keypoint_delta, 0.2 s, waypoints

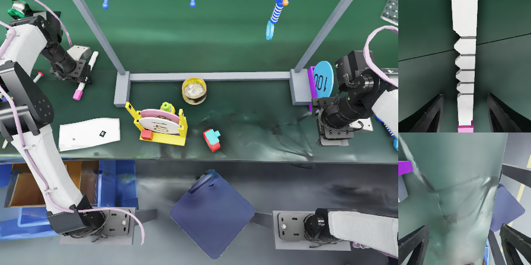R 317 594 197, 1 100 1, 1 1 -100, 75. L -424 701 415, 2 100 -1, 98 -2 -21, 47. Camera 715, -1 95 30, 100 2 0

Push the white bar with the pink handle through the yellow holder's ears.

R500500500500499505501499496 L501496499505500501496500504
